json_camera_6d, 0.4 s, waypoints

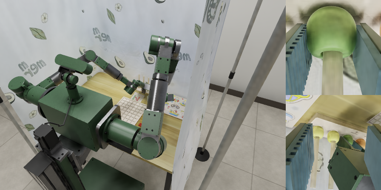R 97 29 1276, -7 6 100, -99 8 -8, 33. L 43 -55 1510, 31 10 95, -90 -29 32, 26. Camera 997, 0 -75 -67
{"right": {"position": [0.097, 0.029, 1.276], "rotation": [0.081, 0.995, -0.051, -0.994, 0.077, -0.078], "gripper": 0.033}, "left": {"position": [0.043, -0.055, 1.510], "rotation": [-0.308, 0.951, 0.002, -0.900, -0.292, 0.324], "gripper": 0.026}}

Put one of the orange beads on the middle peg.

{"right": {"position": [0.097, 0.029, 1.276], "rotation": [0.081, 0.995, -0.051, -0.994, 0.077, -0.078], "gripper": 0.033}, "left": {"position": [0.044, -0.085, 1.483], "rotation": [-0.307, 0.952, 0.000, -0.901, -0.291, 0.323], "gripper": 0.014}}
